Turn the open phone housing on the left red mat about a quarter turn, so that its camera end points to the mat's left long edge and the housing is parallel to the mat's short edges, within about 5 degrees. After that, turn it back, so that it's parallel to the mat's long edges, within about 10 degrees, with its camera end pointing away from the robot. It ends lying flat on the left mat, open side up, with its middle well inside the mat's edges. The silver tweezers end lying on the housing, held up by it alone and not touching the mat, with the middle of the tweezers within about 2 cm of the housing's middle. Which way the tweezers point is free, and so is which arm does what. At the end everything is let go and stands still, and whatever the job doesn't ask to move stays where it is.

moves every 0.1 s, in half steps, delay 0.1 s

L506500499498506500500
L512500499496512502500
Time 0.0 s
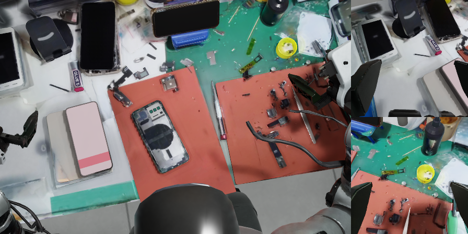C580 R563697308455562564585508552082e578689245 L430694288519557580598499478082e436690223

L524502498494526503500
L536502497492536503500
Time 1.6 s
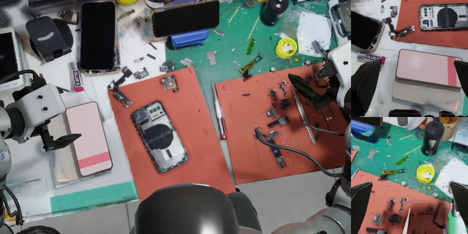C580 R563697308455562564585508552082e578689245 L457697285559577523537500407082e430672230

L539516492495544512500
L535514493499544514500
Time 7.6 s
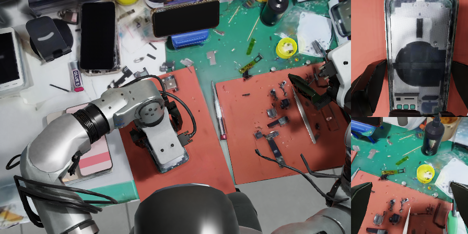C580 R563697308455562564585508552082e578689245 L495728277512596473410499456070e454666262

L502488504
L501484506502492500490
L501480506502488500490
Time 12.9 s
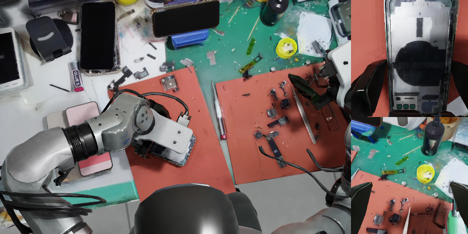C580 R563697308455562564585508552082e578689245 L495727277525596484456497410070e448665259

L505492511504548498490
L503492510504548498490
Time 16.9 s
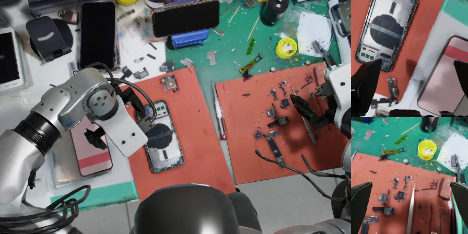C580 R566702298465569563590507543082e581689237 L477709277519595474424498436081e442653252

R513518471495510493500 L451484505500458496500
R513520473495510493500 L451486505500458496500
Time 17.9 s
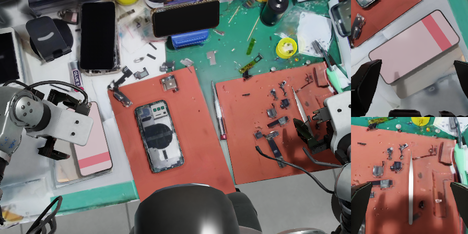C580 R570711288477575562595503532082e580692226 L455708277534593488472498404081e433653237

R503508490 L481494508502482498500
R501508490 L485494509502486498500
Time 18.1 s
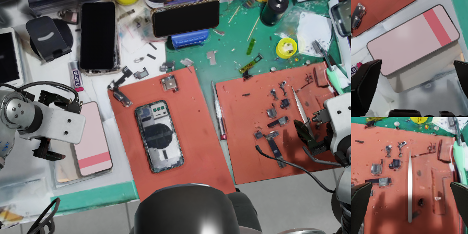C580 R570711287478576562595502531082e580692225 L452708277535593490478498402081e432653236

R501508492 L485496509502486498500
R501508490496504500500 L485496509502486496500
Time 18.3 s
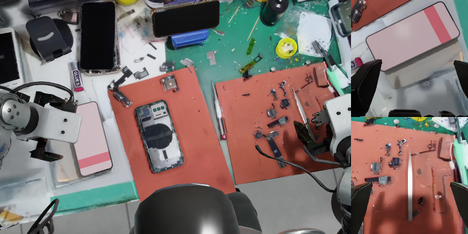C580 R570712286479576562595502531082e580692225 L451708277536593491482498402081e432653235

R501508490 L485494509502486496500
R501508490 L487494509502488498500
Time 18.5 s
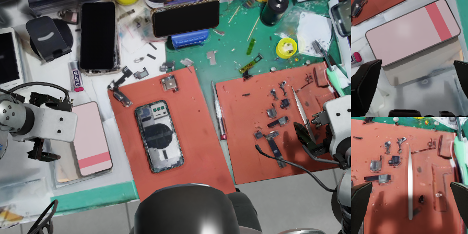C580 R570712286479576561595502530082e580692224 L449708277536593493486498401081e432653234

R501508492 L489494509502490498500
R501506494 L493494507502492498500
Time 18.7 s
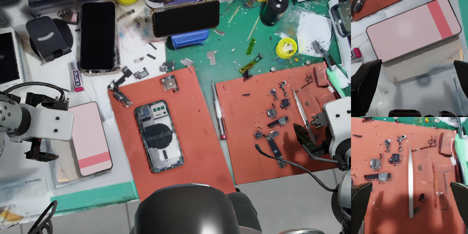C580 R570713285480577561595502530082e580692223 L448708277537593494489498401081e432653234

R500504496e507492495 L497494508
Re506492497 L501494506
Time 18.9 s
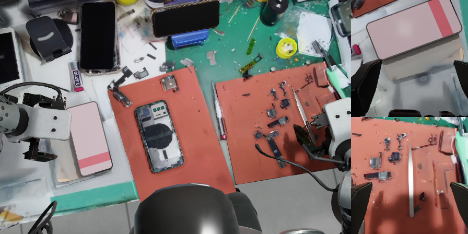C580 R571713285480577561596502529082e580692223 L447708277537593494491498400081e432653234

L503494506
L503494506
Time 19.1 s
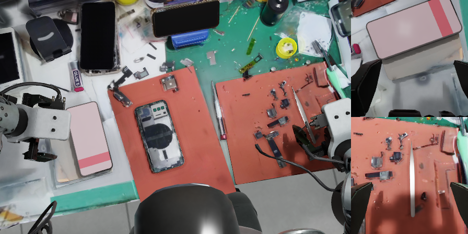C580 R570713285479577561595502530082e581692222 L447708277537593494491498400081e432653233

L503494508
R504500498 L501494508
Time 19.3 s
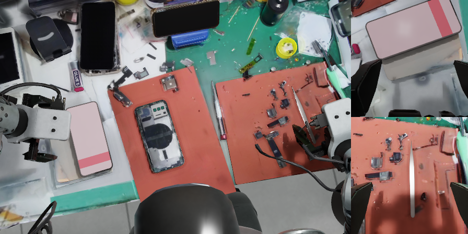C580 R570713285479577561595502530082e581692222 L447708277537593494491497400081e432653233

L501494508
L503494508
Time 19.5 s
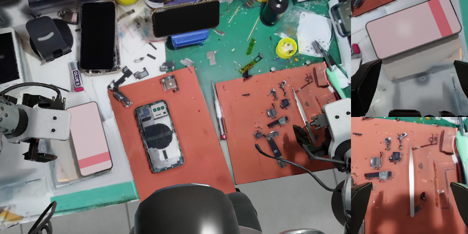C580 R570713285480577561596502529082e581691222 L447708277537593494491497400081e432653233

L503494508
L503494508
L503494508
L503494508
R497510512500500498460 L503494508
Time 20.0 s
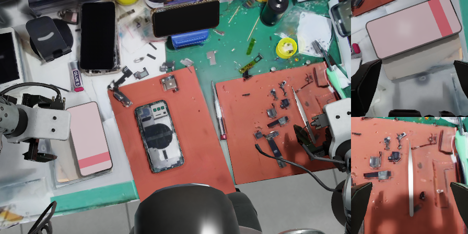C580 R571713285480577561596502529082e581691222 L447708277537593494491497400081e432653233

R494520524500498498460 L501494508
R491542527498496500460 L501496506
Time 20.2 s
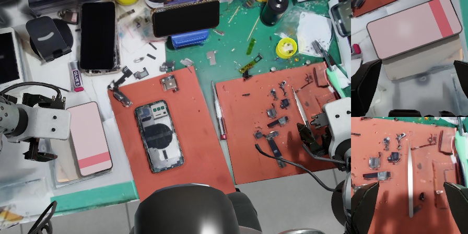C580 R570714286480577561595502530058e581692223 L447708277537593495492498400081e432653234

R494562526498496500478 L502496504
R496562518500498500490 L502496502
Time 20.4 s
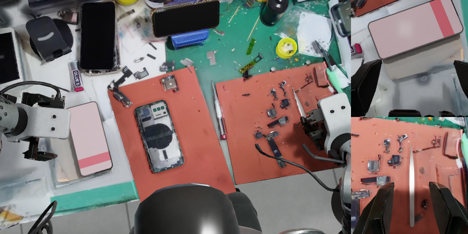C580 R569718288478577560595503531032e580693224 L447708277538593495492498400081e432653234

R499556510 L502498502
R500540504
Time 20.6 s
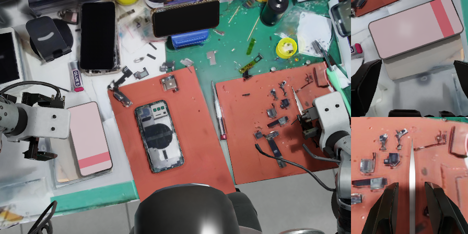C580 R569723289478577559595503531026e578694223 L447708278538593495492498400081e432653234

R500530504
R498518504
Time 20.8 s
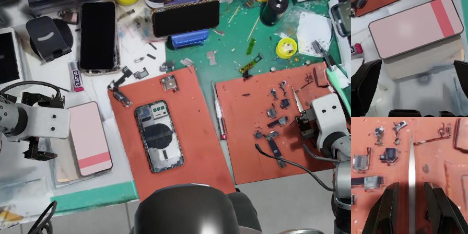C580 R569727289478577559595503531026e577695221 L447708278538593495492498400081e432653234

R498514502
R498508500
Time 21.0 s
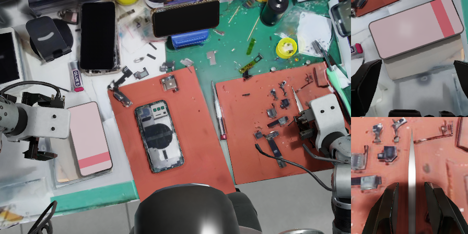C580 R569728290478577560595503532026e577695221 L447708278538593495492498400081e432653234

R498506498
R498506498498500500474
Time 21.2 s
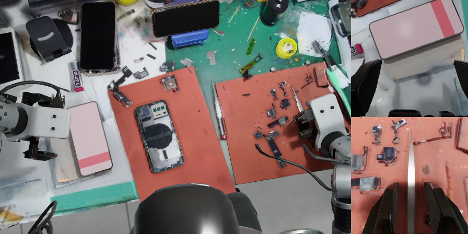C580 R569728290478577560595502532026e577695221 L447708278538593495492498400081e432653234

R498506498498500500474
R492506495498500502488
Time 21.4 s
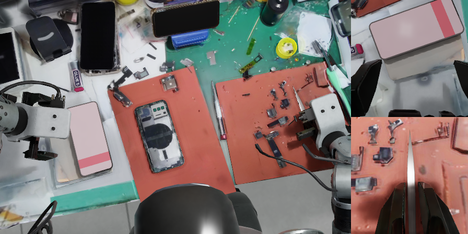C580 R570728290480577561595500531010e577695221 L447707278538593496492499400081e432653234

R492506495498500502493
R492506495498498502493
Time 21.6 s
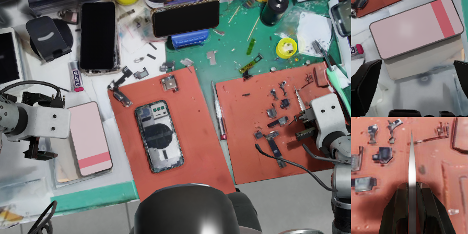C580 R570728290480577561595500531008e577695221 L447707278538593496492499400081e432653234

R492506495498498502493
R492506495
R492506495
R492504495
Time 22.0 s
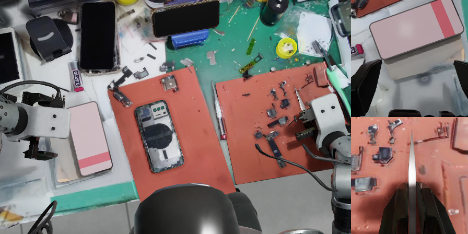C580 R570728290480577561595500531008e577695221 L447707278538593496492499400081e432653234

R492502495
R492486495
R492470495
R496446498
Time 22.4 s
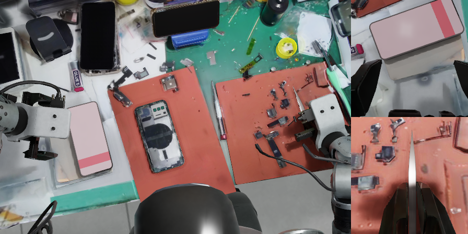C580 R570728290479578560595501532008e577695221 L447707278538593496492499400081e432653234

R498426504
R498448502
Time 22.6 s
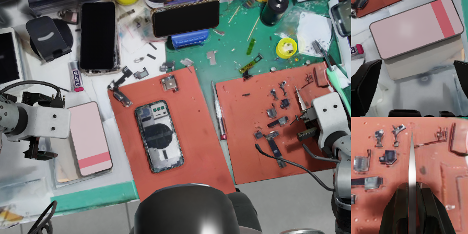C580 R570723290479578560595501532008e578694223 L447707278538593496492499400081e432653234

R498476500
R498494500
